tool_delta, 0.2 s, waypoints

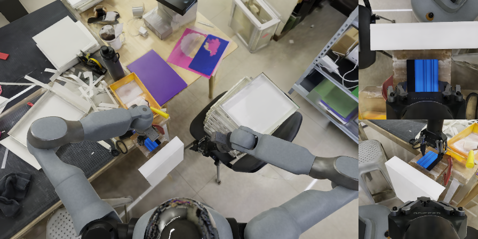R 34 1118 313, -66 74 9, 14 0 99, 0. L -175 1199 384, 1 100 0, -73 1 -68, 70. Camera 1236, -2 92 38, 100 2 0

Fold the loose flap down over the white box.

R498500500500500500500 L499502501500500500464
